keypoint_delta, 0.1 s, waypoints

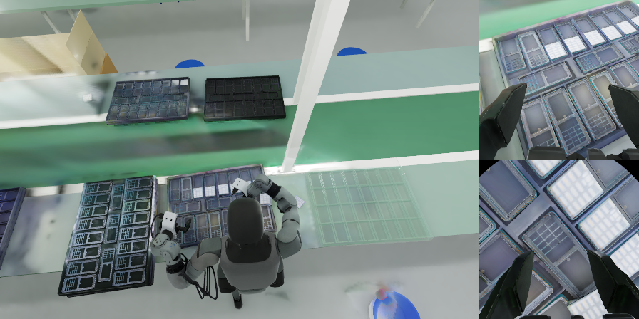R 2 1108 433, -26 94 19, 55 -2 84, 54. L -280 1001 292, 25 57 79, 96 -2 -29, 82. Camera 1161, -2 87 50, 100 3 0

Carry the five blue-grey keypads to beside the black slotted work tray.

R572476508537507428495509500 L500500500
